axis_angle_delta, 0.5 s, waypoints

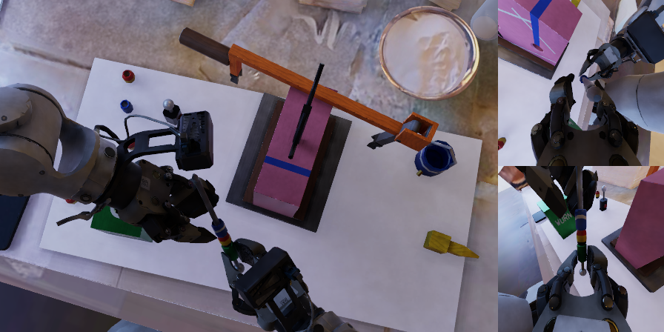R 249 61 72, 38 87 -31, 87 -45 -19, 17. L 270 103 134, 0 -80 -60, -79 -37 49, 33. Camera 222 25 864, 18 7 -98, 36 -93 0

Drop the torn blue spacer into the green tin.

right position: 0.0 0.0 0.0; rotation: 0.33 0.50 0.80 0.1; gripper: 0.0
left position: 0.2 -1.6 -0.7; rotation: -0.26 0.95 0.20 0.6; gripper: 0.0
